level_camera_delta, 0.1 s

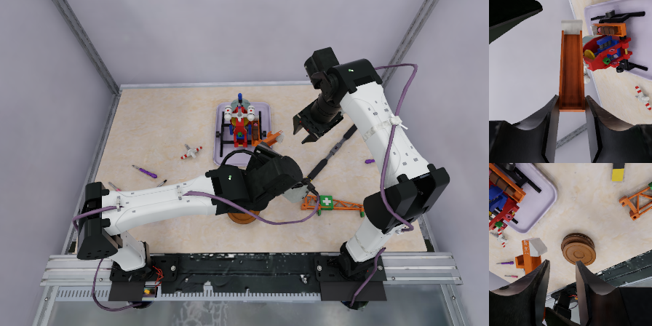R 144 604 428, -7 96 26, 63 24 -74, 30. L 34 587 367, 30 50 81, -33 85 -40, 29. Camera 855, -2 87 49, 100 2 0

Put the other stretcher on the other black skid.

R500500500500500500501 L463495510491483477471
